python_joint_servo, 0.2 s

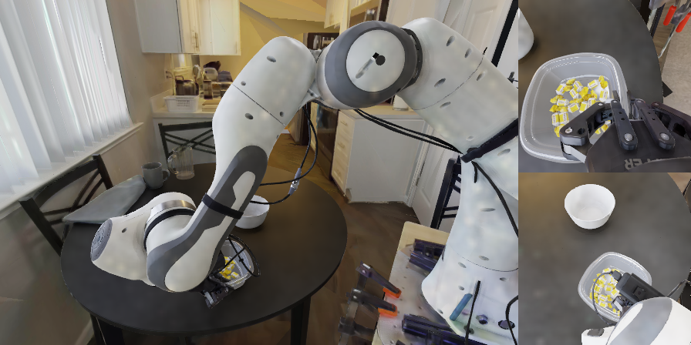R joints 24 52 14 -92 -34 103 2, 472 225 46, -22 -63 -75, -84 51 -19, 18. Camera 141 576 578, 51 -76 -41, -83 -56 1
arm.servo_j([0.421, 0.904, 0.241, -1.598, -0.587, 1.790, 0.036])
arm.gripper.move(0.018)

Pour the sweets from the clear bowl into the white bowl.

arm.servo_j([0.359, 0.787, 0.265, -1.658, -0.556, 1.770, -0.023])
arm.gripper.move(0.000)
